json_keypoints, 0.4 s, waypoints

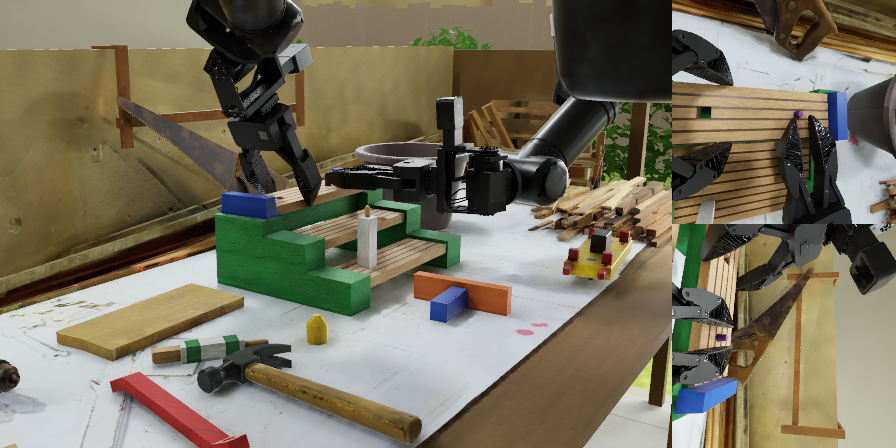R 476 -47 138, 99 15 -3, 15 -99 0, 23. L 491 51 111, 0 -47 -88, -100 0 0, 70. Camera -233 945 351, 56 -79 -23, -81 -58 0
{"right": {"points": [357.7, -64.7, 141.6, 473.0, -25.3, 138.4, 479.5, -67.9, 138.3]}, "left": {"points": [490.3, 107.6, 216.6, 445.5, 50.8, 110.8, 535.8, 50.8, 111.1]}}

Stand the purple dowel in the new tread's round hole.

{"right": {"points": [347.8, -79.5, 166.2, 459.7, -31.6, 157.4, 469.4, -74.8, 157.5]}, "left": {"points": [490.2, 107.6, 216.6, 453.0, 50.7, 110.8, 528.2, 50.8, 111.1]}}
